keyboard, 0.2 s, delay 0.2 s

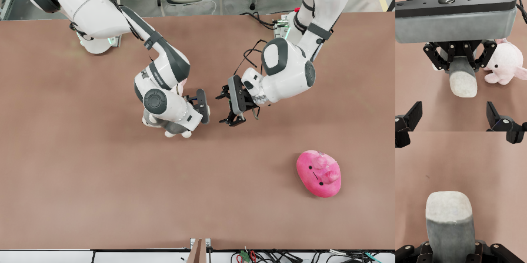R -34 897 392, 29 92 27, 15 23 -96, 40. L 57 823 381, -68 73 3, -15 -18 97, 89. Camera 1041, -3 94 34, 100 3 0

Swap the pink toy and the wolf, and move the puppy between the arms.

R> x39 L> x1
